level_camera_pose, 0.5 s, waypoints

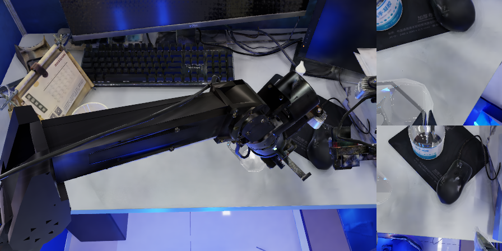R 281 418 262, -4 80 60, 100 0 7, 84. L 169 505 302, 41 86 31, 57 2 -82, 4. Camera 627, 0 81 58, 100 0 0
R570604316496580560600500507084 L542626326541586531557502418004

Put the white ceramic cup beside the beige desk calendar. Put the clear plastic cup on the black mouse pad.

R570606315495582557600500508084 L547630326541586532557504418000
